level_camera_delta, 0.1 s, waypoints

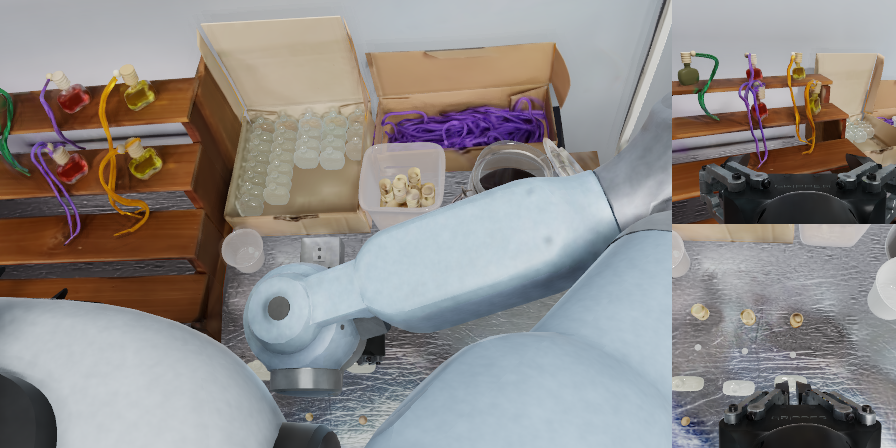R -106 774 300, 1 97 25, 100 0 -5, 9. L -490 653 381, 38 26 89, 92 -3 -38, 104. Camera 840, -14 83 54, 99 17 0

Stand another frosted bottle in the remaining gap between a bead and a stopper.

R503511486499500499493
